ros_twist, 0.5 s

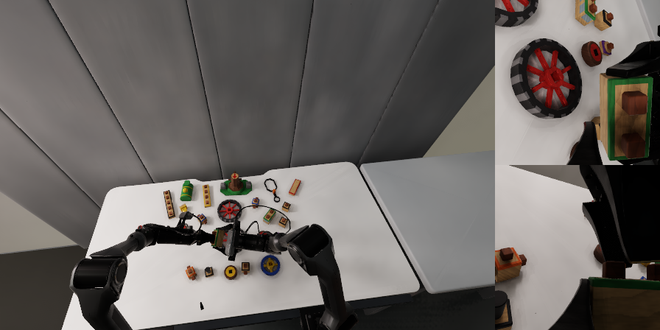R 318 54 129, 32 91 -28, 92 -23 31, 63. L 318 86 145, 11 -83 -55, -40 -54 74, 49. Camera -75 -47 1007, 65 -4 -76, -9 -100 -3

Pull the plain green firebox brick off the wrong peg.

right_twist: {linear: {x: -0.002, y: -0.001, z: 0.002}, angular: {x: 0.00, y: 0.00, z: 0.00}}
right_gripper: {position: 0.023}
left_twist: {linear: {x: 0.000, y: 0.000, z: -0.001}, angular: {x: 0.00, y: 0.00, z: 0.00}}
left_gripper: {position: 0.050}
